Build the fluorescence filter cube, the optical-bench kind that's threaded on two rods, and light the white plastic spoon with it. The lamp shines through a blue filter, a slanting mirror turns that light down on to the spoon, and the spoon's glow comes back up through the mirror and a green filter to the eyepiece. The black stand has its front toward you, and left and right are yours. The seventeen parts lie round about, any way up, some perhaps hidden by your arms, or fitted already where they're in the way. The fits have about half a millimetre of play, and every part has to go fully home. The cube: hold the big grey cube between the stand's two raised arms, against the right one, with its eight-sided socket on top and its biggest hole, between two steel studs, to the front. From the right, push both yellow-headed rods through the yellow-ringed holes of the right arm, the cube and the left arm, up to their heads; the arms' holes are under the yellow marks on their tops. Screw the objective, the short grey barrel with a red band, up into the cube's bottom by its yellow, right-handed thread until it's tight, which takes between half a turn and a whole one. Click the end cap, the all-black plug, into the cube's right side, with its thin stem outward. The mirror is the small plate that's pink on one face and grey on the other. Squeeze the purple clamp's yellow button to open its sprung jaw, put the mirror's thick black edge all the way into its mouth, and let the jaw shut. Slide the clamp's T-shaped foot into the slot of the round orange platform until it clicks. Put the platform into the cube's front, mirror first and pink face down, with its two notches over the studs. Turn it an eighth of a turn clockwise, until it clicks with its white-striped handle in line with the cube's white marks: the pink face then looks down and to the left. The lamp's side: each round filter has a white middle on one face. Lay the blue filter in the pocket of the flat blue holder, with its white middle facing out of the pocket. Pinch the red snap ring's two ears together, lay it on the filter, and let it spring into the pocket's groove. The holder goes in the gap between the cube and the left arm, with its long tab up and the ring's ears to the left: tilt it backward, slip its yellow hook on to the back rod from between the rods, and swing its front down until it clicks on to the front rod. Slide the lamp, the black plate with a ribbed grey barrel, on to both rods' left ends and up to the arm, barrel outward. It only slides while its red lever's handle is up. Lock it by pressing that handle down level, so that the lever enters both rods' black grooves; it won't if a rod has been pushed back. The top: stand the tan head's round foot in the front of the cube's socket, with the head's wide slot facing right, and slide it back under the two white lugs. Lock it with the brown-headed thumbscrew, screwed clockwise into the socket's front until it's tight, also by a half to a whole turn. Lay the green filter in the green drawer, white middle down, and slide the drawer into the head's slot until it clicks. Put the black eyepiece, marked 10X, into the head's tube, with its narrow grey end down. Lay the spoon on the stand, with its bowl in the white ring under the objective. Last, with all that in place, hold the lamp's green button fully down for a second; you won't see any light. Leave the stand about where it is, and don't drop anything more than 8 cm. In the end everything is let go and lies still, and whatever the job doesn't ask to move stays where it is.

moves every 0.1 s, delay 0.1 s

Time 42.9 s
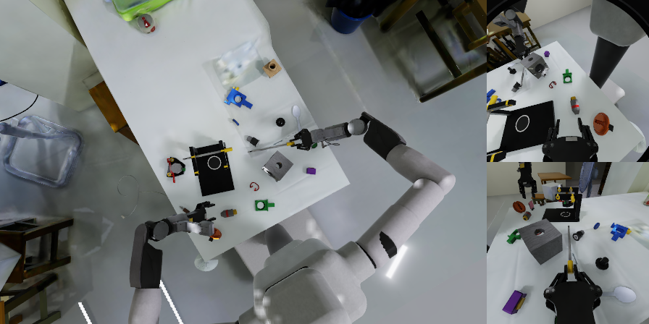C587 R552816287416551483480500598014e645732248 L476805218563577513504514401047e431731132

L503513493495496497500
L504511496497496496500
L505513494496496496500
L504511495496497497500
L503509496497498498500
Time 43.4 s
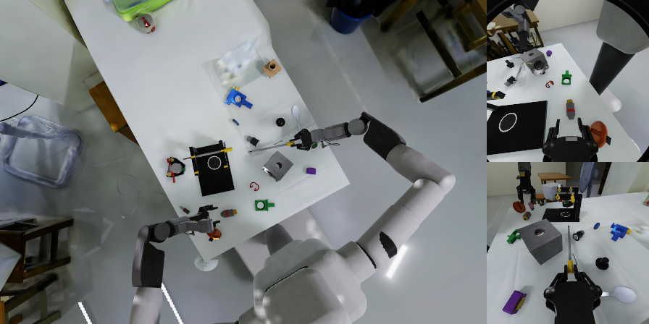C587 R552816287416551483480500598014e645732248 L478811215567573513513505401047e431731131

L503508497498498498500
L504508496498498498500
L504508496498498498500
L503508497498498498500e499498503
L502505498e499497504
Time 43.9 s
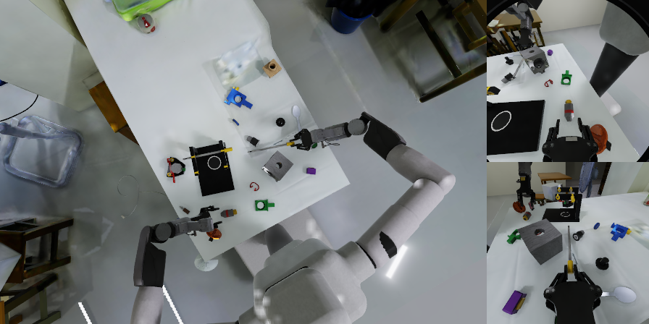C587 R552816287416551483480500598014e645732248 L479814214569571513517501402047e432732132

L500502499
hold
hold
R500507501500500499490
R500512501
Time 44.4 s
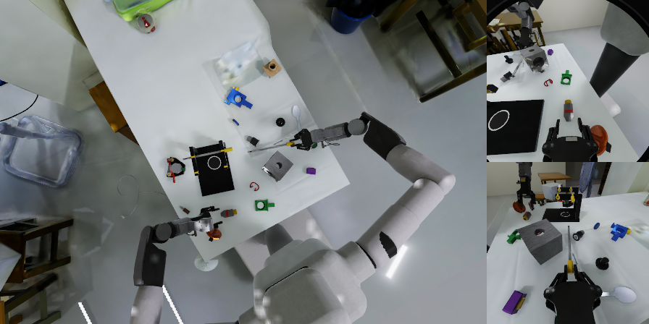C587 R552817287416551483480500598014e645733248 L479815214570571513518500402047e431732132

R500512501
R501510501
R501509501
R501508500
R501506500
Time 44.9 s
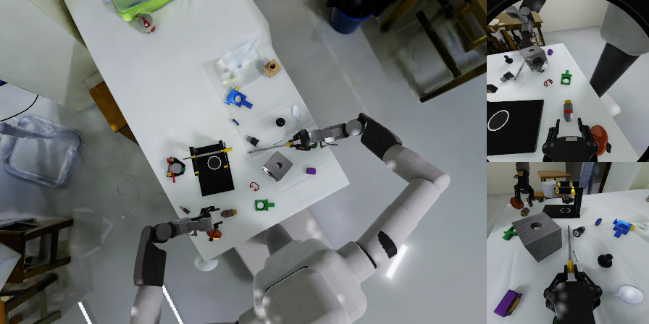C587 R552822287416552483480500598014e643736248 L479815214570571513518500402047e431732132

R501507500
R501508500
R501506500
R501503500
hold
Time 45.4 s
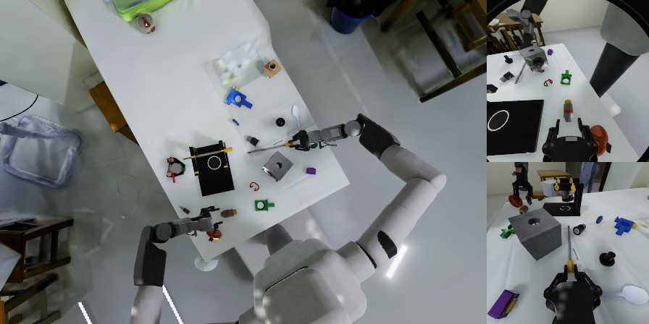C587 R552824287416552483480500598014e642738249 L479815214570571513518500402047e431732132

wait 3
R501500500500501500514
R501500500500501499514
R501500500500500499511
hold
hold
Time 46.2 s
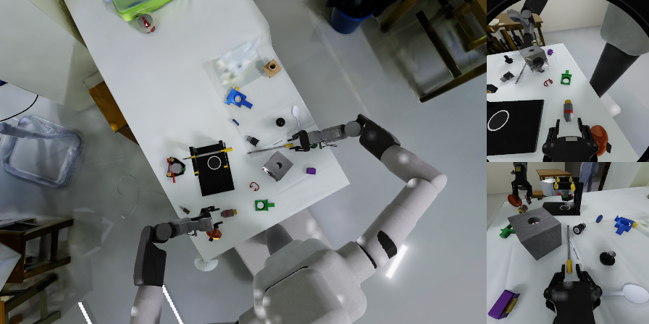C587 R552825287416552484481501598026e643738248 L479815214570571513518500402047e431732132

hold
hold
hold
hold
R513492503501499500500
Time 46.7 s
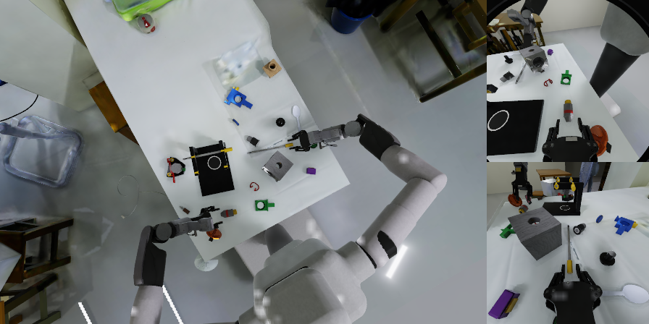C587 R552824287416552483481501598027e643737248 L479815214570571513518500402047e431732132

R525485506502498499500
R532482509503499498500
R519488507507494496500
R508495505510488493500
R498494507512486493500
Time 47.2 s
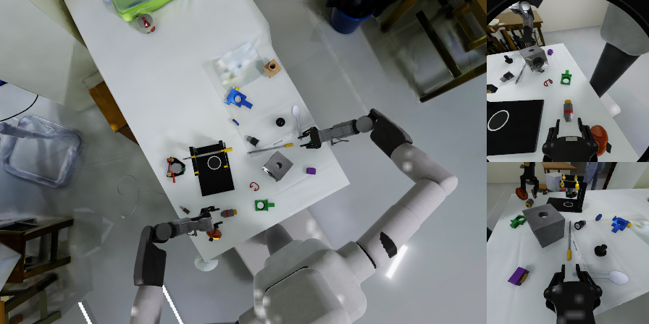C587 R563820289421558481473495596027e646731248 L479815214570571513518500402047e431732132

R496493509512487493500
R495493507512487493500
R495494507512487493500
R496494506512486494500
R496494506512486494500 Le498494503
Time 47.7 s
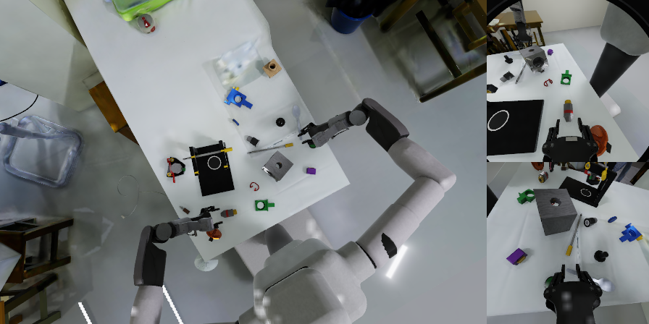C587 R564819292437574477448481583027e644730250 L479815214570571513518500402047e431731132

R496494507512487493500 Le498494503
R495494507512487493500
R495494506512486494500
R495494505512486493500
R495494505512486493500
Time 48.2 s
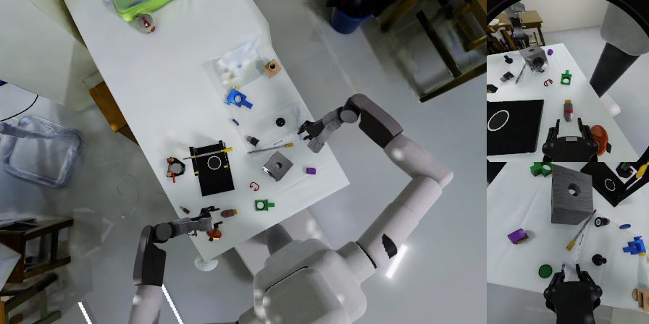C587 R564818295454587481426475563027e642730252 L479815214570571513518500402047e431730133

R495494506512486494500
R496495506512486493500
R496495505512486493500
R495495504511486493500
R496496503511486493500
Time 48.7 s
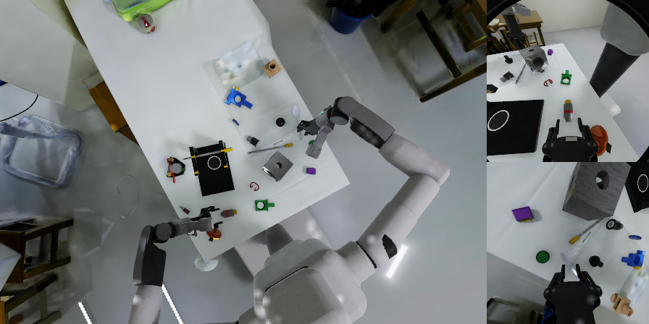C587 R564816299471595492410476536027e640730254 L479815214570571513518500402047e431730133

R495496504512486493500
R497497503511486493500
R496496503511486493500 Le498495503
R497497504511486493500 Le498495503
R496497502509487494500 L507508501
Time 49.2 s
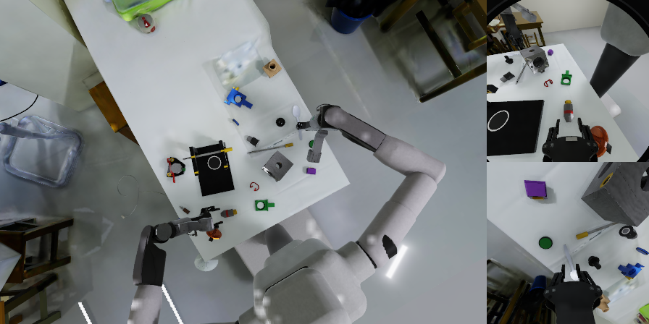C587 R564814303486599508402485509027e639731255 L480815214570570513518500402047e431730134

R497498500507490495500e497495504 L513515502
R497498500506493497500e498494504 L515516500
R498497502505495497500 L512514500
R498498501503497498500 L508509500
R498499500503496498500 L507508499
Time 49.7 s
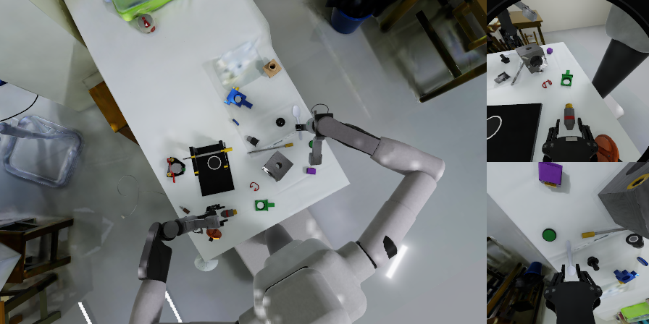C587 R564814304492598518400493494027e638730256 L485820215570570513518501402047e431732137

R498499501504495498500 L506507500
R498499500503495498500 L506507499
R498500499503495498500 L505507500
R498500500503495498500 L505507500
R498500499503495498500e498495503 L505506499
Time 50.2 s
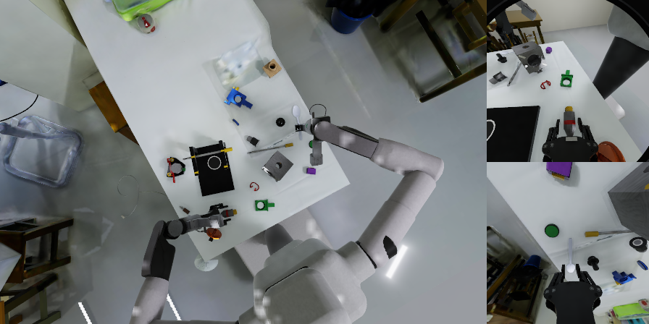C587 R564813305495597524401498486027e637730257 L488823216570570513518501402047e431733139

R498500499502497498500e498494503 L504505499
R499498500 L502503499499500500460
R498498501 L501502499499500500460
R498500499 L500501498499500500466
R499500498 L500501498499500500471
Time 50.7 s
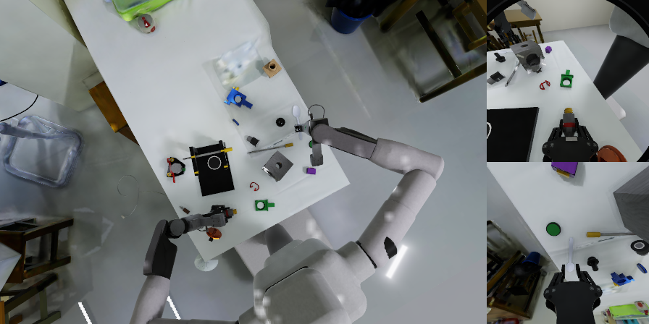C587 R564813305496596526402501483027e637728257 L489825216570570513518500402030e431734139

L500501498500500500471
L500501499500500500471
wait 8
L501486500500501502490
L502471501501502503490
L502462506504503502490
L505472511508507505490
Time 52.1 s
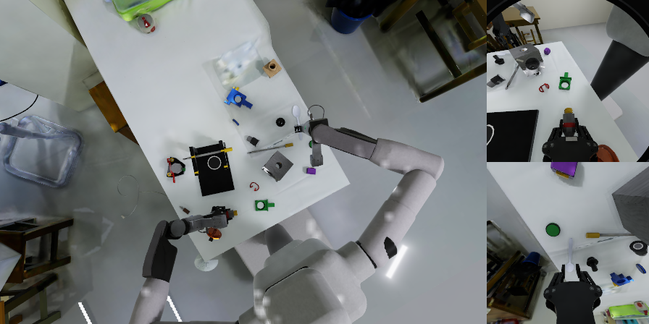C587 R563813305496597526402500482027e637728257 L490818215568572511516500401030e431732138

L508483514510512509490
L512486515511513510490
L512485516511513510490
L512485515511514510490
L512485515512514510490
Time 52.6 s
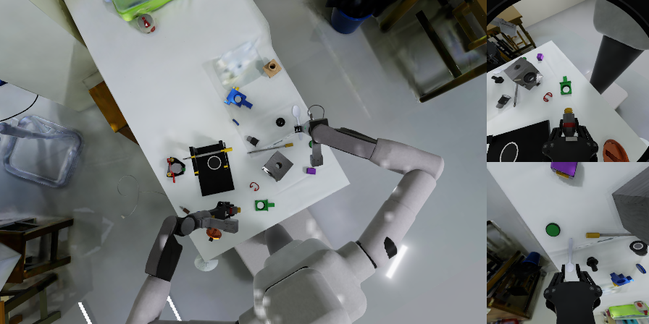C587 R563813305496597526402500482027e637728258 L493811221558581511494517402030e430729141

Re500494502 L513486515512513510490e500501512
Re500494502 L513486515511513510490e501502513
R499498502 L514486514510514510490
R498499502 L513486514511514510490
L512486515511513510490
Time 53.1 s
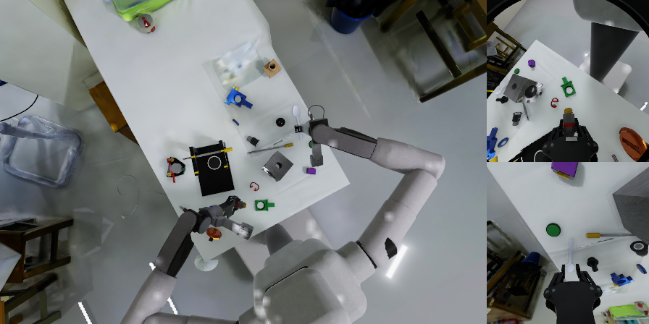C587 R564813305496597526402501482027e637727258 L498806227544588514466531411030e430728148

L512487514511513510490
L513487513511514510490
L513487513510514510490
L513487513510514510490
L513487513511514510490
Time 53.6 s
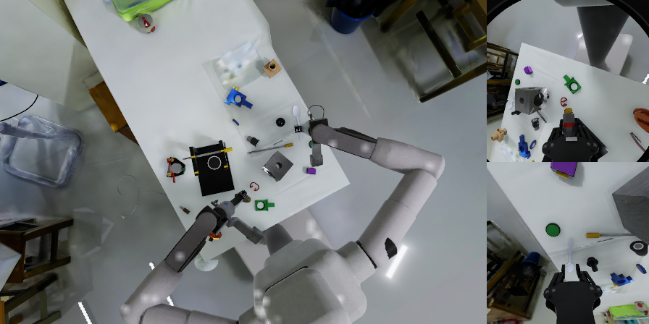C587 R563813305496597526402500482027e636727258 L503801234531592523441538429030e431726157

L513487512510514510490
L513488512510514510490
Re500494501 L513487513511514510490
Re500493501 L513488512510514511490
R501498501 L512488512510514511490
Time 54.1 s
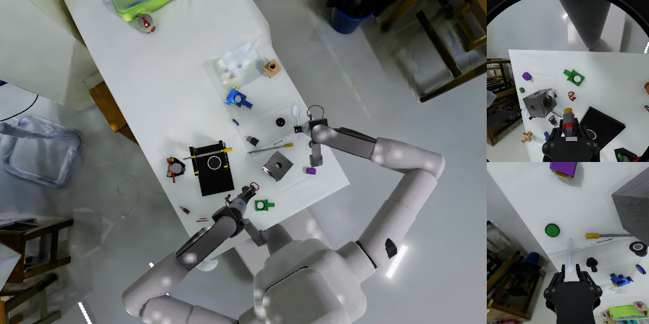C587 R563813305496597525402500482027e636726258 L509795241520592534419535453030e433723167

R501498501 L513488512510514510490
L512488512510514510490e507482519
L512488512510514510490e508480519
L512487512511514511490
L513488512511513511490
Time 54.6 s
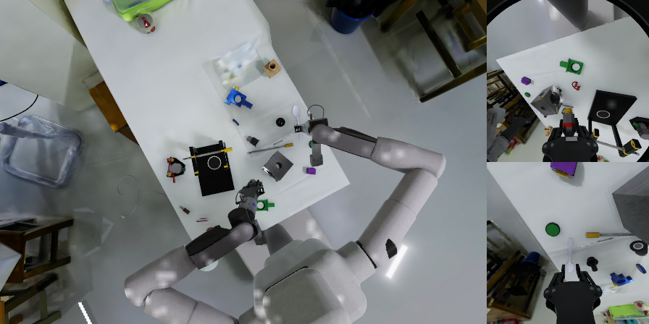C587 R563813305496597526402500482027e636725259 L514790247513588546405525480030e437717176

L518490514510513511490
L521492516510514511490
R499512504 L526496519508512509490
R497524508501501500500 L529501520507510507490
R498530507 L528501520506509506490e526492529
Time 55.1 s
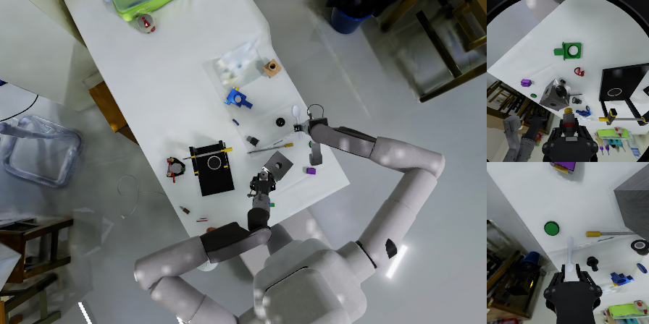C587 R563815307495596527402500483027e635726259 L524787256509580559400508504030e444713188

R499519502 L517502510503505504490e517489518
R501512501 L513500509503503503490
R500509501 L514501510503503503490
R500510500 L515501510502503503490
R500508500 L512502508502503502490
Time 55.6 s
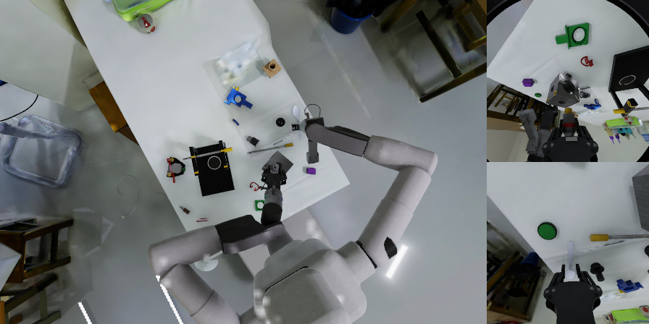C587 R562823309496596527401500483027e632729260 L533788262509577563401501513030e453711197

R500507501 L510502507502503502490
R500506501 L508502505
R500505500 L507501504
R501505499 L507500504501501501490
R501505500 L507500504501502501490e507496505
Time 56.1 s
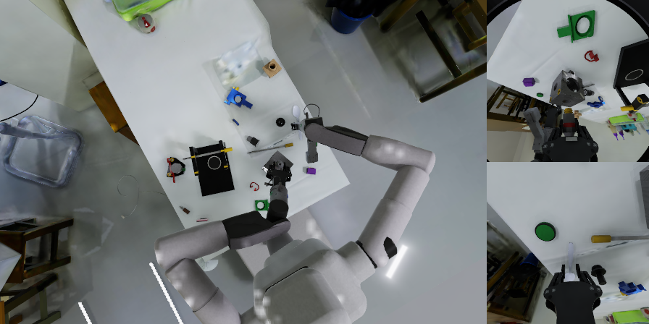C587 R562825309496596527401500483027e632730261 L537789265509576564401498515030e457712201

R500505500 L507500504501502501490
R500504499 L504500504
R500503499500500500474 L502499502
R500503499500500500474
R500502499500500500485
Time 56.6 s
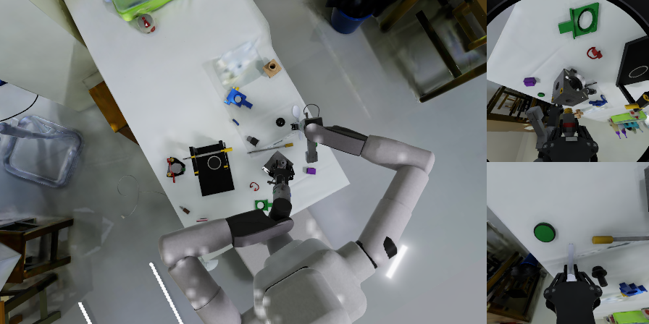C587 R562826310496596527401500484012e631730261 L540789266509576565402497517030e460711202

R501502499499500500493e499496502
R501502499499500500493
R501502499500500500493
R500502499
R501502499
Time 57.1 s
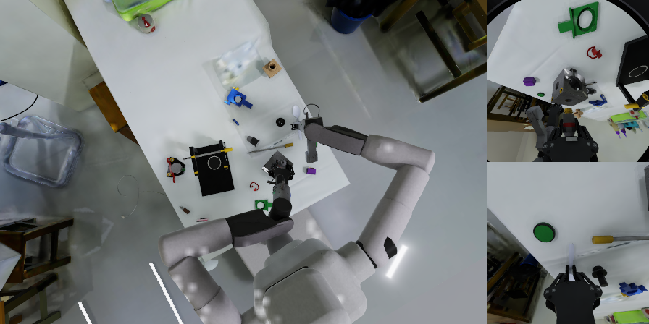C587 R562826310495596527401500484008e631729261 L540789266509576565402497517030e460711202

R501502499
R501502499
R501502499
R501502499
R501502498
R501502498
R501502499 L500503499
R501502499 L499506499
R501502498 L499508499
R501502498 L499509499499500501490
R501502499 L498509499
R501502499 L499509499
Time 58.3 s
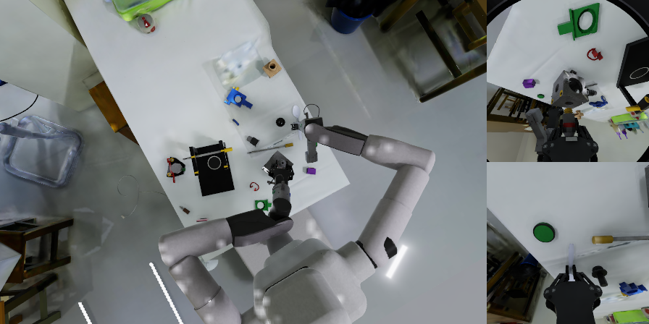C587 R562826310495596527401500484008e631729261 L539791266509576565402497518030e460712202

R500502498 L499508500
R501502498 L499508500
R501502499 L499508500
R501502499 L499509499
R501502498 L499506499e499510499
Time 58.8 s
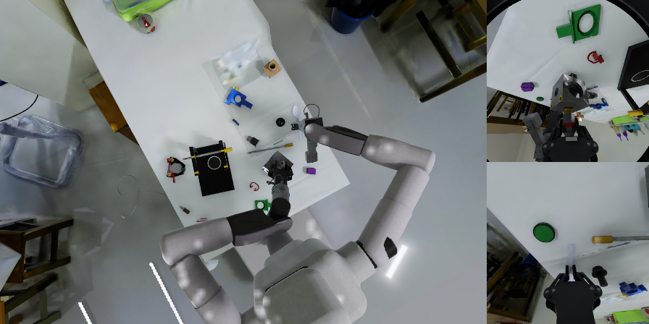C587 R562826310495596527401500484008e631729261 L539794266509576564402497518030e460714203

R501502498 L499503500e499509499
R501502499
R501502499
R501502498
R501502498
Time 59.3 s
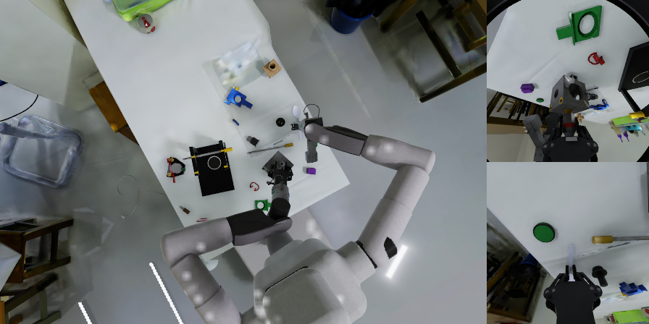C587 R562826310495596527401500484008e631729261 L539796266509576564402497518030e459715202

R501502499
R501502499
R501502498
R501502498
R501502499
R501502499
R501502498
R501502498
R501502499
R501502499
R501502498
R501502498
R501502499
R501502499
R501502498
R501502498
R501502499
R501502499
R501502498
R501502498
R501502499 L501500499499508500490
R501502499 L501501498498516499490
R501502498 L497500500499518499490
R501502498 L496500501500518500490
R501502499 L496501501499518500490e487495489
R501502499 L496502501499518499490e489496490
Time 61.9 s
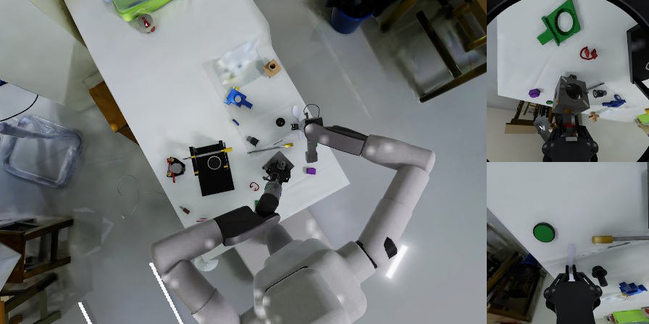C587 R562826310495596527401500484008e631729261 L540796265528577557411498546030e454711198

R501502498 L497501501499518499490
R501502498 L497502500499518500490
R501502499 L497502501499518500490
R501502499 L497502501499518499490
R501502498 L497502501499519499490
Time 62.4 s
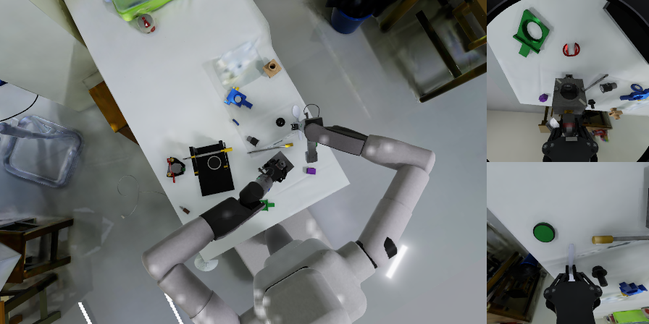C587 R562826310495596527401500484008e631729261 L540796265548577543433501574030e452708196

R501502498 L497502501499519500490
R501502499 L497502500499518500490
R501502499 L498503500499518500490
R501502498 L498503501499518500490
R501502498 L498503502499519500490e512508510
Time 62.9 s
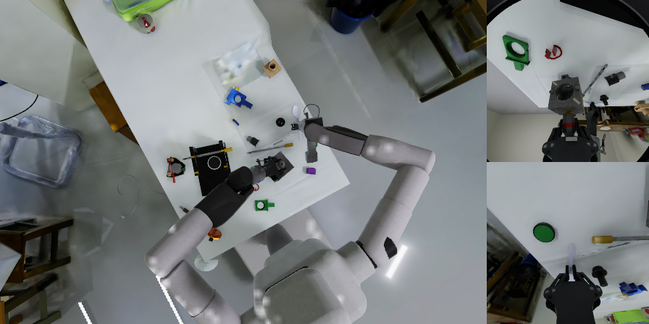C587 R562826310495596527401500484008e631729261 L540796264561576522462504593030e455706199

R501502499 L498503501499519500490e512512511
R501502499 L499503501499518499490
R501502498 L500503500499518499490
R501502498 L499503501499519500490
R501502499 L499503501499519500490
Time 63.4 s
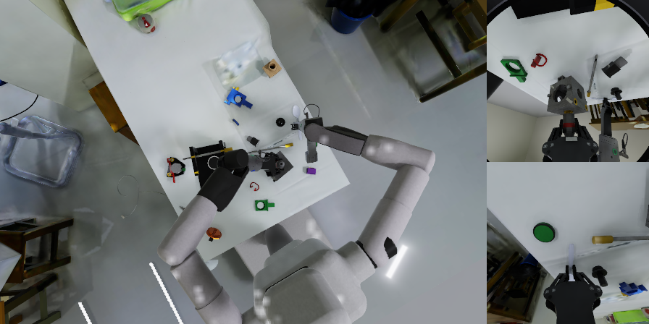C587 R562826310495596527401500484008e631729261 L540796264566575498497505600030e463710204

R501502499 L500503501499518499490e525521513
R501502498 L500503501499510500490e515516507
R501502498 L501503501
R501502499 L500502499
R501502499 L500502499
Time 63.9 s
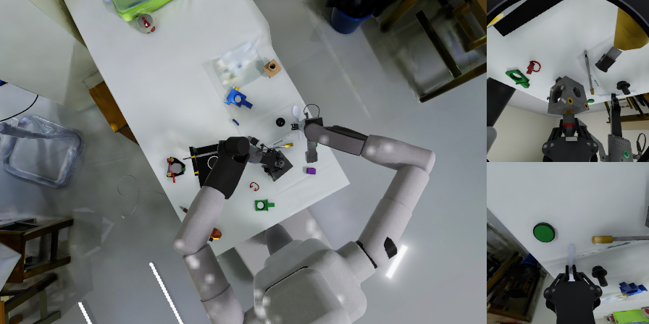C587 R562826310495596527401500484008e631729261 L540796265565574484517506598030e471715209

R501502498 L500500500
R501502498
R501502499
R501502499
R501502498
R501502498
R501502499
R501502499
R501502498
R501502498
R501502499
R501502499
R501502498
R501502498
R501502499
R501502499
R501502498
R501502498
R501502499
R501502499
R501502498
R501502498
R501502499
R501502499
R501502498
R501502498
R501502499
R501502499
R501502498
R501502498 L500500500500500499517
R501502499 L500500500500500499517
